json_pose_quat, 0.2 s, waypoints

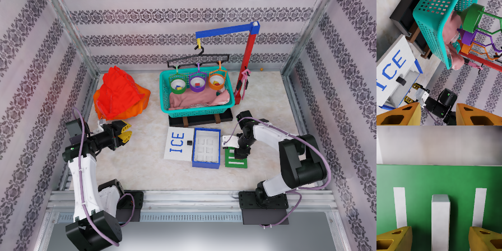R 223 -218 26, 2 17 -98, 100 -7 1, 43. L 227 242 233, 62 -68 -39, 48 -6 88, 26. Camera -164 -4 945, 50 2 -87, 0 -100 -2
{"right": {"position": [0.223, -0.218, 0.026], "rotation": [0.054, -0.727, -0.682, -0.068], "gripper": 0.043}, "left": {"position": [0.227, 0.242, 0.233], "rotation": [0.541, 0.719, 0.421, 0.117], "gripper": 0.026}}

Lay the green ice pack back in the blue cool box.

{"right": {"position": [0.223, -0.218, 0.025], "rotation": [0.056, -0.728, -0.680, -0.064], "gripper": 0.037}, "left": {"position": [0.227, 0.241, 0.234], "rotation": [0.539, 0.722, 0.417, 0.117]}}
